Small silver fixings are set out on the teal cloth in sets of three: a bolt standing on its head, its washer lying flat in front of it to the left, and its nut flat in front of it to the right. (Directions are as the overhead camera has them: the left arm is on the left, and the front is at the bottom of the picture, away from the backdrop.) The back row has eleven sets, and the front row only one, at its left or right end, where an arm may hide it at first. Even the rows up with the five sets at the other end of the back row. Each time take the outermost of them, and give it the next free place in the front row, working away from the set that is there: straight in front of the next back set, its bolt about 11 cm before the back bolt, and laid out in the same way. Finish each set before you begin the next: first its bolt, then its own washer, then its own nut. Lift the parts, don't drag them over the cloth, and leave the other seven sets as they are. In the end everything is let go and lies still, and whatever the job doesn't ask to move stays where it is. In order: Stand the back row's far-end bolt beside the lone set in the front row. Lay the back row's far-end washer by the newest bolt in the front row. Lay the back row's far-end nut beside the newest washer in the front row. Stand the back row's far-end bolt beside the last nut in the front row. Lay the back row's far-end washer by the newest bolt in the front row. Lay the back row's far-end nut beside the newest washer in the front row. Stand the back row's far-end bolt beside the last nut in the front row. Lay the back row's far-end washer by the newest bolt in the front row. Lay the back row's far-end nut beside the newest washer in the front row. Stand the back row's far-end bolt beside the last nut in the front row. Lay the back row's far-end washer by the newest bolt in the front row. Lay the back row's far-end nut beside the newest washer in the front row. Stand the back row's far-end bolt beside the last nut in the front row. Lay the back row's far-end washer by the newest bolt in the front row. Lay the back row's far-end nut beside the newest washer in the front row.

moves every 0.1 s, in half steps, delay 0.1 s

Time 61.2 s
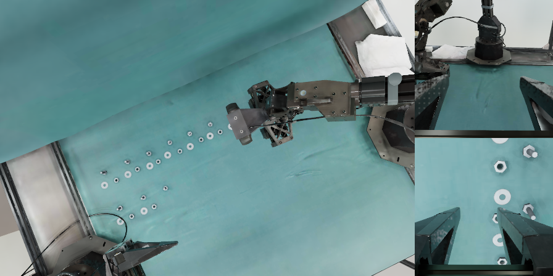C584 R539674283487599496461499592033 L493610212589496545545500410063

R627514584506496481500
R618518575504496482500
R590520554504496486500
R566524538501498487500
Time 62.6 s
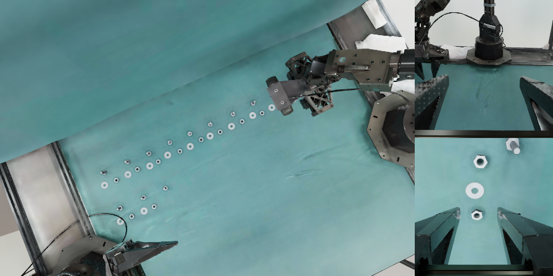C584 R564678301499600501456499590033 L493610212589496545545500410063

R504508500
R504504500
hold
hold
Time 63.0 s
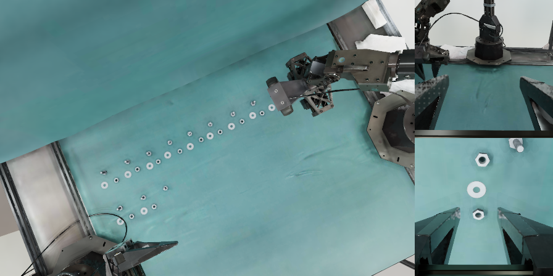C584 R565679301500600501456500590033 L493610212589496545545500410063

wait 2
R498510499
R499520497
R499530497
R497534497
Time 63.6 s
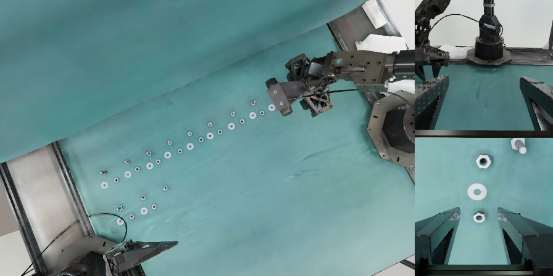C584 R565681301501600500456500590033 L493610212589496545545500410063

R497530497
R499526497
R498518499
R497510497
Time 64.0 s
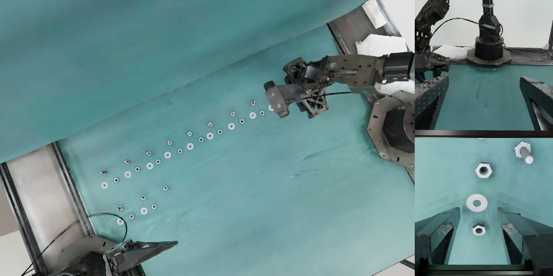C584 R565686301501600500456500590033 L493610212589496545545500410063

R499506497
hold
hold
hold
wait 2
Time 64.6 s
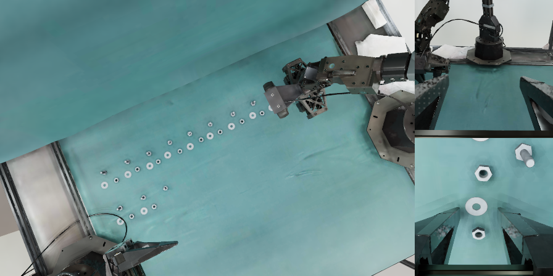C584 R565687301501600500457500590033 L493610212589496545545500410063

R499504497
R499506497
R500508500
R500508500
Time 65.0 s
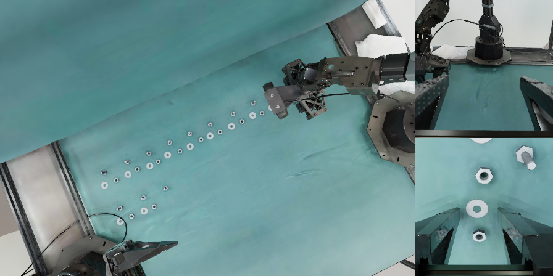C584 R565687300501600500457500590033 L493610212589496545545500410063

R502504501
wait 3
R503504499
hold
R500502500500502500467
R500504500498502499467
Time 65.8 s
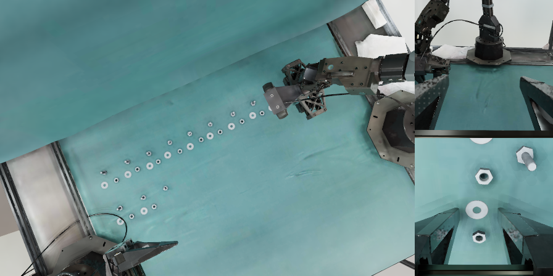C584 R564688300501600500457500590026 L493610212589496545545500410063

R500504500498500499480
R500502500500500500482
R500502500500500500482
R500502500500500500482
R502504501
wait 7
R500494500
R502486501
R500470500
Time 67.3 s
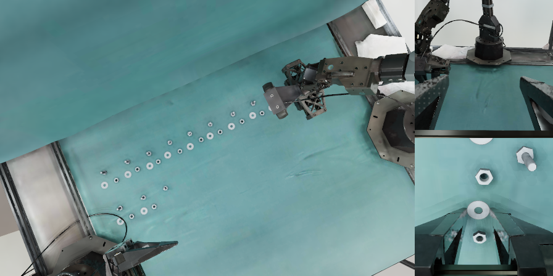C584 R565688300501600500457500590019 L493610212589496545545500410063

R497454501
R485444495
R472440490499502506490
R445448467497506512490
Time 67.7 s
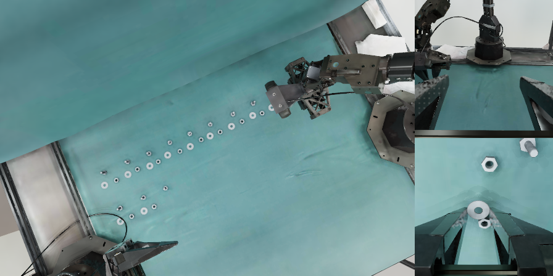C584 R565682299503600500457501590019 L493610212589496545545500410063

R420458448495510515490
R396468424496512520490
R382476411494512519490
R375480402493512521490
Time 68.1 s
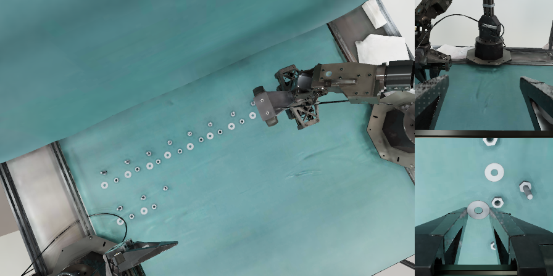C584 R553677290495600498464501593019 L493610212589496545545500410063

R372480403495512522490
R370478402494514524490
R372478403494514524490
R370476404496514524490
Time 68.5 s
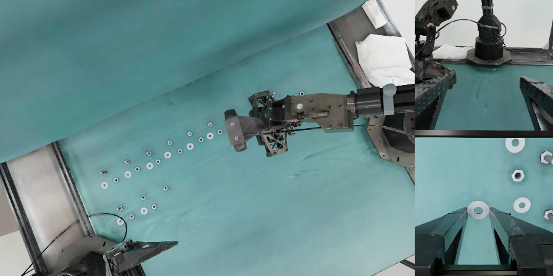C584 R532676273484599495473500596019 L493610212589496545545500410063

R370476404496512524490
R370476402496512524490
R370476404496514524490
R368474403498514525490
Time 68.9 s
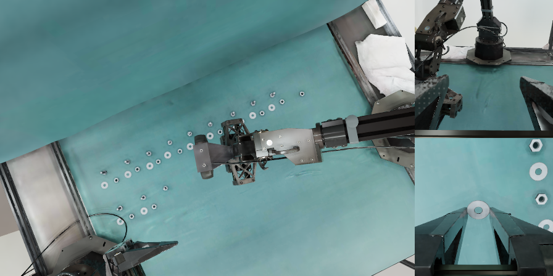C584 R511676256473596495482500598019 L493610212589496545545500410063

R368472401498512525490
R370468402500512526490
R374464404500512526490
R391462415499510523490
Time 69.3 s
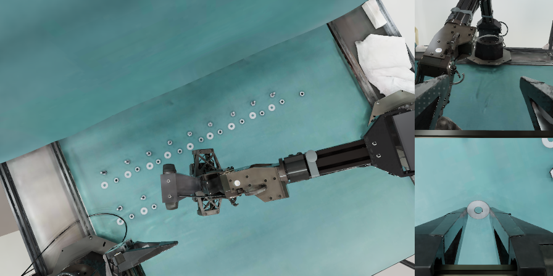C584 R490676239462592497492499600019 L493610212589496545545500410063

R407462429499508522490
R430460454498508519490
R451462472498506514490
R469460486499502513490
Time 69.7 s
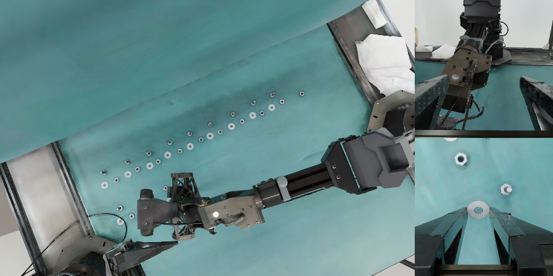C584 R477677227455589500497499600019 L493610212589496545545500410063

R479462493498502510490
R486460498498502510490
R487458499499500508490
R487460499499500508490
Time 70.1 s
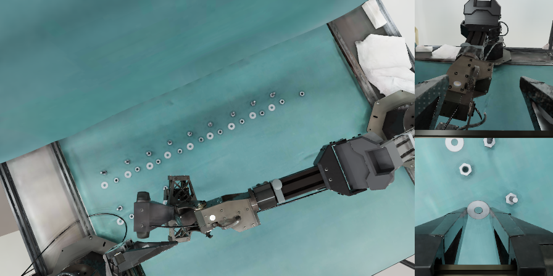C584 R475678226454589500498499600019 L493610212589496545545500410063

R489460500499500508490
R488456497498500510490
R490460498499500508490
R492474499499500506490
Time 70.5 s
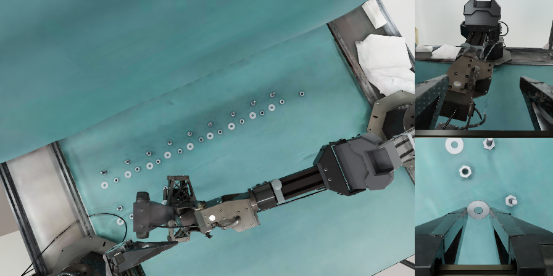C584 R474677226453588500498499600019 L493610212589496545545500410063

R494492499
R496514498
R499528497
R503540499
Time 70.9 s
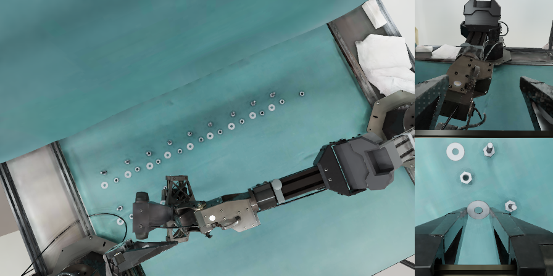C584 R473678226451587500498499600019 L493610212589496545545500410063

R503544499
R504546500
R506546501
R508546501
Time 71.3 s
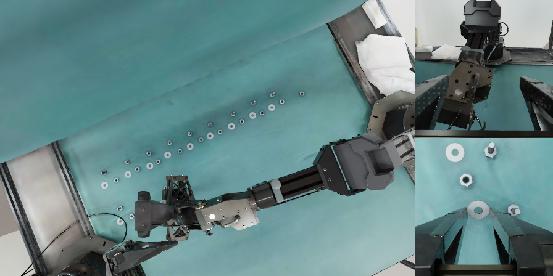C584 R472680226449586500498499600019 L493610212589496545545500410063

R508544501
R508536501
R508532501
R508528501
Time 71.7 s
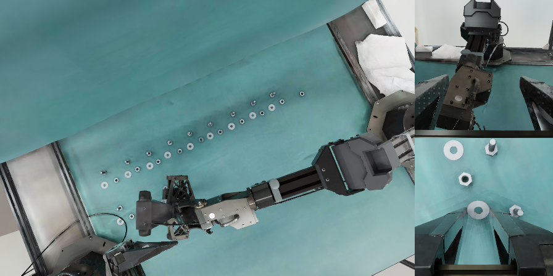C584 R472683226449586500498499600019 L493610212589496545545500410063

R508526501
R508528501
R508530501
R506520501499500497514
R504512500499500497509
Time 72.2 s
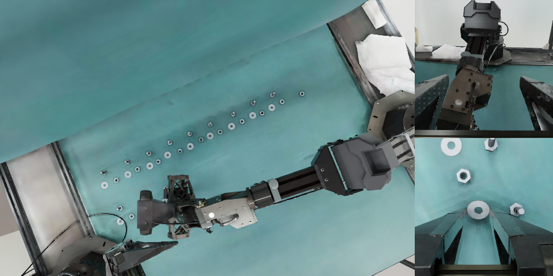C584 R473685226450587500498499600019 L493610212589496545545500410063

R503504499500500500506
hold
hold
R498494499
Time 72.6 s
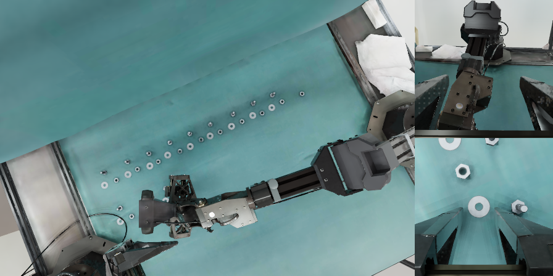C584 R474687226451587500498499600027 L493610212589496545545500410063

R498496499
R498496499
R498496499
hold
R498496499
R498496499
R498496499
hold
R497496501
hold
R498496499
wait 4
R500490500
R500482500
R500468500
R500450500
R508442508498498499500
